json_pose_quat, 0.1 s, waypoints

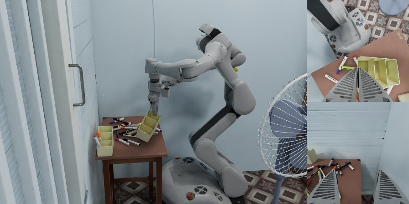R 329 -254 236, 92 1 -40, 1 -100 0, 119. L 366 107 172, -3 -17 -98, 47 87 -16, 2. Camera 559 1782 870, -10 -93 -34, -99 11 0
{"right": {"position": [0.329, -0.254, 0.236], "rotation": [0.003, -0.837, -0.005, -0.547], "gripper": 0.119}, "left": {"position": [0.366, 0.107, 0.172], "rotation": [0.006, 0.243, 0.966, -0.087], "gripper": 0.002}}

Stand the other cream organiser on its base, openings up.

{"left": {"position": [0.375, 0.126, 0.172], "rotation": [-0.053, 0.155, 0.985, -0.045], "gripper": 0.000}}
